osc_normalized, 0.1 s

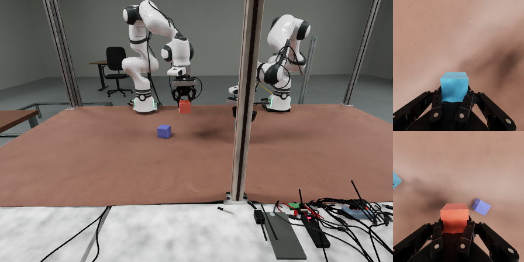R 436 -199 185, -1 1 -100, 17 -98 -1, 55. L 508 124 93, 0 -2 -100, -68 -73 2, 54. Camera 1584 -143 537, -91 1 -40, 1 100 0

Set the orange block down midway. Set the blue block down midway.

[-0.066, 0.058, -0.011, 0.000, 0.002, 0.064, 0.68, 0.017, -0.049, -0.004, 0.004, -0.003, -0.013, 0.69]
